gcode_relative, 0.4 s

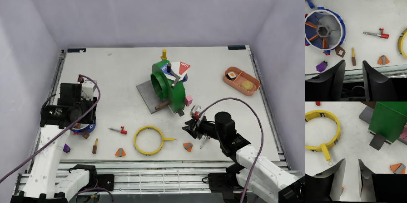R 217 -110 112, 50 80 -34, 85 -52 3, 23. L 220 284 212, 56 -6 -82, -15 -99 -3, 31. Camera -165 18 971, 51 2 -86, -1 -100 -2

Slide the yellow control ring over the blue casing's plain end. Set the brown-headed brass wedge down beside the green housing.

T1 G91 G1 X-8.5 Y6.2 Z-2.2 A3.3 B-3.2 C10.4 S34.3
T2 G91 G1 X-31.6 Y13.3 Z-46.3 A0.6 B7.6 C2.9 S31.6
